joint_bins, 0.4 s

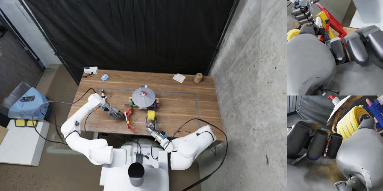R joints 7 -51 -141 -109 -173 -24 65, 402 -61 136, 89 0 46, 0 -100 0, 56, tips -79 -131 231, -76 -200 232, -31 -138 134, -12 -143 127, 7 -146 125. L joints 10 65 58 -97 -40 55 -63, 381 168 163, -63 -78 0, 0 -1 -100, 12, tips -48 159 217, -49 180 218, -18 147 127, 0 153 117, 17 159 112. Camera -125 -11 1378, 51 2 -86, 5 -100 1

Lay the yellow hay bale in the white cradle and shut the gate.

123 137 133 134 129 132 129 36 128 128 128 128 128 128 128 128 128 128 128 128 128 128 128 128 128 128 128 128 128 128 22 128 128 128 128 128 128 128 128 128 128 128 128 128 128 128
